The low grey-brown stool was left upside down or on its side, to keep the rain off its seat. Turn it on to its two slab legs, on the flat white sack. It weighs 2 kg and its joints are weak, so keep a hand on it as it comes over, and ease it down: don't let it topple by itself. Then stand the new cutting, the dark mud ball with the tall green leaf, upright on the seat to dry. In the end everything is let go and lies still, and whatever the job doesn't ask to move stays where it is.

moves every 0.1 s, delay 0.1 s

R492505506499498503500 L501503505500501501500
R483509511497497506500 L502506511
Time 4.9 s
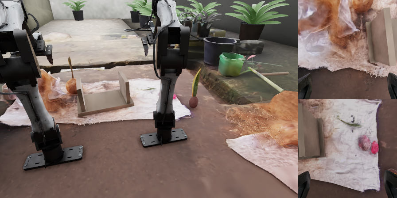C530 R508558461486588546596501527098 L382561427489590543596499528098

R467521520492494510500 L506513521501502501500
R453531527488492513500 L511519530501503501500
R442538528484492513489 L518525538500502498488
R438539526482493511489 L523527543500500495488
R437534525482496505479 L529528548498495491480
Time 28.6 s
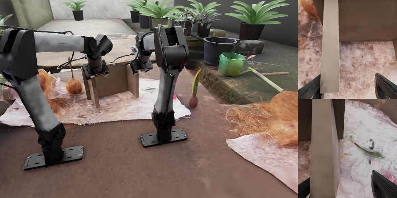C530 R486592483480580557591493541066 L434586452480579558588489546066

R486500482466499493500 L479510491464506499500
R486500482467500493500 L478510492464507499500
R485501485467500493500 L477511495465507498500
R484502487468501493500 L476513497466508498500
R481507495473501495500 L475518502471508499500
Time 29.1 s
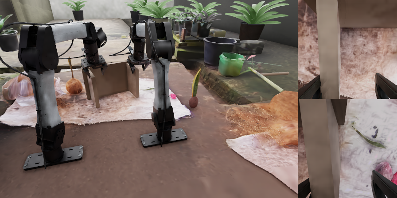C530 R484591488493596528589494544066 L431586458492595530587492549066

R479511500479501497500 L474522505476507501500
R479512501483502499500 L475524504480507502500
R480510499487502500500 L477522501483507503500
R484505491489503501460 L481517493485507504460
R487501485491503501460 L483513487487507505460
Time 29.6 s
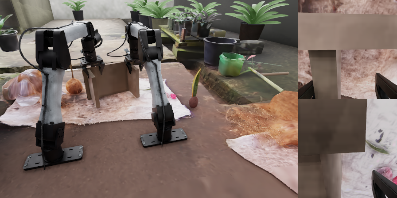C530 R479596496497599512588497547058 L425590467498599515586494551057

R493499485493504500460 L490510487490507504460
R498498487494505500472 L494508490492508503472
R499497488495505500481 L494508492493507503480
R499497488495505500481 L493507492493507503480
R499497488495505500481 L493507492493506503480
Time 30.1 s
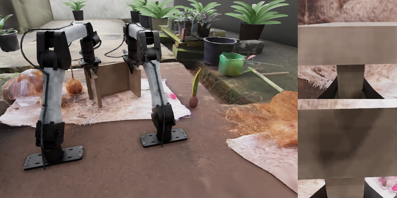C530 R476596496497600509588499548020 L424591466497599511587497550020

R499492487496505500490 L493502491495504504490
R500486486498505501490 L493496489496504505490
R500474486502505503490 L495484489499504506490
R500463486505505504490 L496472488503504506490
R500463486504505504490 L496473488503504506490
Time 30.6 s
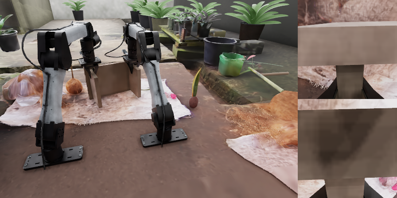C530 R476596495497600509588499548020 L423591466497599510587498549020

R500464486505504504490 L497473488503503505490
R499464488505503504490 L497474488503503505490
R498465490506502505490 L496474488503501504490
R497465491507501505490 L496474488503501504490
R497465491507501505490 L497474488503501504490
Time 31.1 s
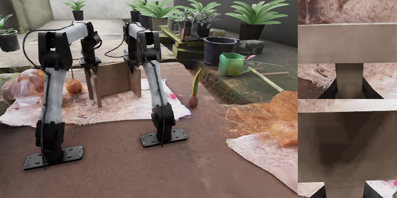C530 R477596494498600506589499545020 L423591466496599509589499546020

R496466493507501505490 L497475489503500504490
R493469496508500506490 L494477491503500504490
R491475500507500506490 L491482492503499505490
R489481501506499506490 L489487492502498505490
R488488503505499506490 L489492494501498504490
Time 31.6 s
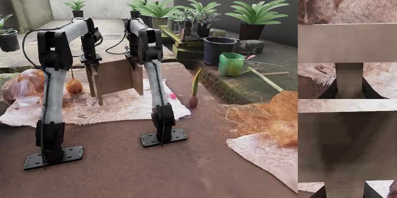C530 R480590491500600508590497543020 L426586465497599512590498544020

R489494504504499505490 L490498495500498504490
R492499505502499504490 L492503497498498503490
R494501506502500503490 L494506499498499502490
R496501506 L496508499497499501490
R496501506 L496508500
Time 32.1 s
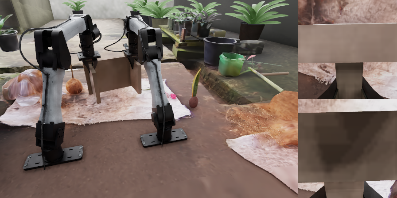C530 R478587491497599511590498544020 L424583463494599514589499545020

R493498514507500505490 L495505505502499503490
R490495521512499507490 L495502511507498505490
R488489525518499510490 L494497513512498508490
R487479527524499513490 L494489514517497510490
R490469524528499514490 L496481513520498511490
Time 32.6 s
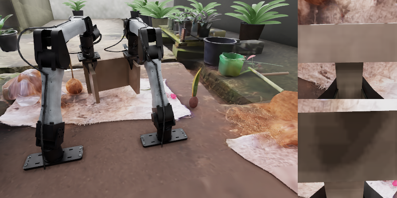C530 R476589494492598516589500545020 L422584466490597520589500546020

R491461524532499515490 L498476513523498511490
R492457528535500516490 L498475516524498511490
R491455534536500516490 L498476521526498512490
R489454540538500517490 L498476526528498512490
R487450545540499518490 L497475530530497512490
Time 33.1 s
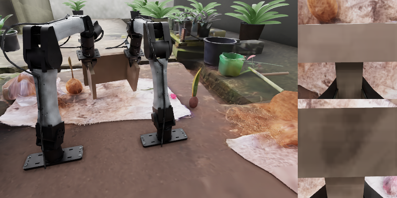C530 R475584493480591537590502545020 L422578464478590539589502545020

R486449546542499518490 L497474531532497512490
R486444545543499519490 L497472532533497512490
R487442545544499518490 L498471532533497511490
R487439544544500519490 L498470533533498511490
R488438542539500516490 L498469532529498508490
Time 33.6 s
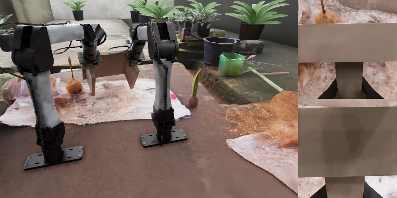C530 R474585496470578554589503545020 L422579466468576556589503546020

R489437540535500513490 L499468530524498506490
R490436537531500512490 L499466527521498504490
R490437536534500513490 L500468526523498505490
R490439535537500515490 L500471525526498507490
R490441534540500516490 L500473525529498508490
